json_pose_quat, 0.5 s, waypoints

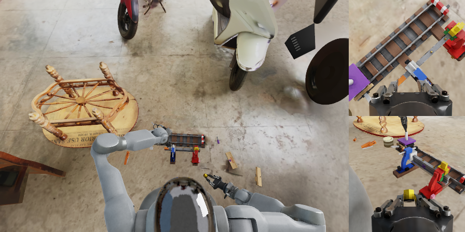R 268 -197 191, 52 63 -57, 77 -64 0, 22. L 499 79 218, 14 -13 -98, -70 -71 -1, 40. Camera 46 17 1541, 47 1 -88, 0 -100 -1
{"right": {"position": [0.268, -0.197, 0.191], "rotation": [0.196, -0.804, -0.375, -0.417], "gripper": 0.022}, "left": {"position": [0.499, 0.079, 0.218], "rotation": [0.034, 0.921, -0.378, 0.092], "gripper": 0.040}}

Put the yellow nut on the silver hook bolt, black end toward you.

{"right": {"position": [0.269, -0.197, 0.191], "rotation": [0.197, -0.804, -0.375, -0.417], "gripper": 0.000}, "left": {"position": [0.515, 0.051, 0.195], "rotation": [0.004, 0.995, -0.096, 0.014]}}
